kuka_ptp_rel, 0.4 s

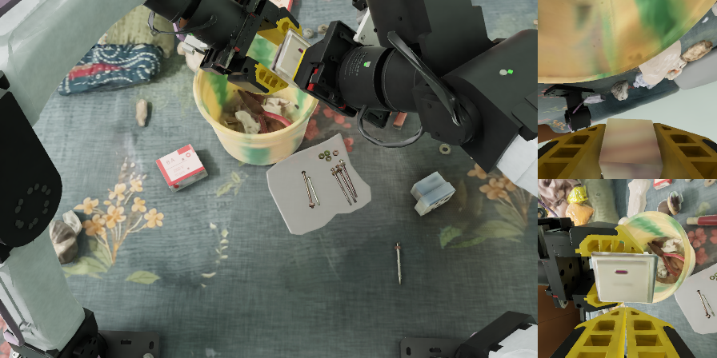R joints 34 75 69 -38 -11 53, 292 -30 247, 48 54 -69, -8 -76 -65, 0. L joints -21 112 101 -67 51 -83, 336 -5 203, -16 -77 -62, 86 -41 29, 38. Camera -6 -7 690, 37 4 -93, 3 -100 -3

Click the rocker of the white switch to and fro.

R: PTP_REL {A1 0.61, A2 3.35, A3 -0.69, A4 4.22, A5 0.71, A6 0.37}
L: PTP_REL {A1 0.25, A2 -0.13, A3 -0.24, A4 -0.03, A5 -0.36, A6 0.15}
L: GRIP(23.0)
